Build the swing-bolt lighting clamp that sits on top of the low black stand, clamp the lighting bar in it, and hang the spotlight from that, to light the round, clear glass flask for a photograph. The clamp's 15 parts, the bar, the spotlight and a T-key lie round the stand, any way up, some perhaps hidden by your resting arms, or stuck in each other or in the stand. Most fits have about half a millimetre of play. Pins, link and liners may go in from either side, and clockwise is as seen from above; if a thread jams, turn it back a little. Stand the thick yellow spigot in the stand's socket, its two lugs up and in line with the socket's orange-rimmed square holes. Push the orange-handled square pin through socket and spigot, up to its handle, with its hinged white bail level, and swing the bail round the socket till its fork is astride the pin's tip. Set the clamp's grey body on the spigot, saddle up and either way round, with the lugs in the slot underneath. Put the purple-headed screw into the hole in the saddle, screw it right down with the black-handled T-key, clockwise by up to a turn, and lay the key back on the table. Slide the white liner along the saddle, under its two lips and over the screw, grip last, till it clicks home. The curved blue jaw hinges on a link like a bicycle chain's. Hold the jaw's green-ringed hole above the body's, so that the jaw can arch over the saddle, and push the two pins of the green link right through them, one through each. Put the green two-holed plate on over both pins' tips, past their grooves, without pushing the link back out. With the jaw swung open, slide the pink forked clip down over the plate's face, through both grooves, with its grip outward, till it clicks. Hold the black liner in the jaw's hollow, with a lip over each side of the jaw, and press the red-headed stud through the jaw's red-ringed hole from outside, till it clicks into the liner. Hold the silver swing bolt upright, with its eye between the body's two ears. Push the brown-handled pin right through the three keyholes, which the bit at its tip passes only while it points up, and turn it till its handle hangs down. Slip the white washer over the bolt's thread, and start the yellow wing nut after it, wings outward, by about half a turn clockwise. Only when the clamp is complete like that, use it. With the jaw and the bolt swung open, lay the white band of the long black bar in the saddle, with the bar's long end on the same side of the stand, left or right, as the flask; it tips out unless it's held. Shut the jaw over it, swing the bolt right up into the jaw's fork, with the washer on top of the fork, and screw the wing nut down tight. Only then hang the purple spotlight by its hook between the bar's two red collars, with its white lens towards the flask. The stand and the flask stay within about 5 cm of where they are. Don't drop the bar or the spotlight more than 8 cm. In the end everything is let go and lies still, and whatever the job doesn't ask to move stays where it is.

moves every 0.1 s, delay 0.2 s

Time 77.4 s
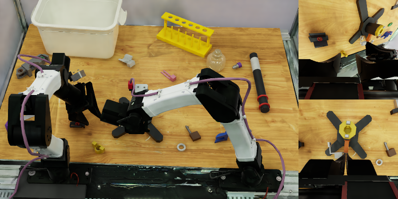C550 R493786468503571571600501495000 L455776468547585525587451506051

R502512464486482482500 L458482520518507522500
R503521461483478477500 L458481521518507523500
R501525458480475475500 L458480522519507523500
R499530455479473474500 L458478523520507523500
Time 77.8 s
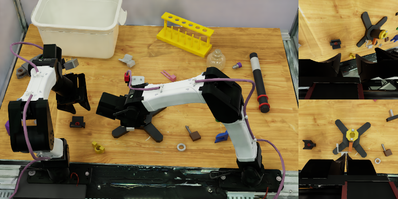C550 R490777467500571570600498503000 L444771474531587539595469493051

R501535454478472473500 L458478524520507523500
R503535454478473473500 L460478525519507522500
R505533457479476476500 L467479524517506519500
R505535467481480480500 L477483519513504514500
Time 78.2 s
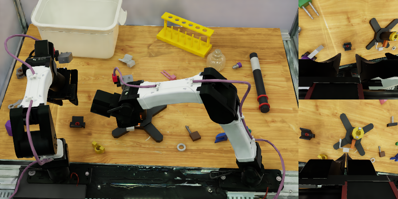C550 R487778463499576565597486518000 L435768477520585548598485486051

R506537474483483482500 L485486515510503510500
R505539479484486484500 L490488511508502507500
R504537480485488486500 L492489510507501505500
R504535481486490488500 L492489509506501504500
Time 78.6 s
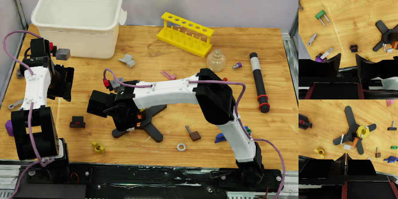C550 R486780461499580560593479530000 L431766480515584552598493482051

R503533481487491489500 L493490509506500504500
R501533481488492491500 L494490508505500504500
R500534481489492491500 L496493506504500503500
R501535482489493492500 L498495504
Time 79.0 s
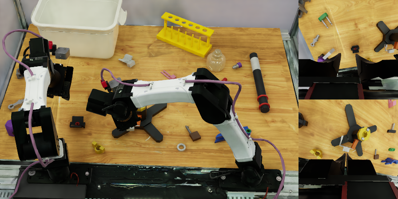C550 R487782464500581558592476532000 L429765481513582555598497481051

R500533481489493492500
R500531479489493493500
R501530477488493493500
R500529476488493493500 L501501499
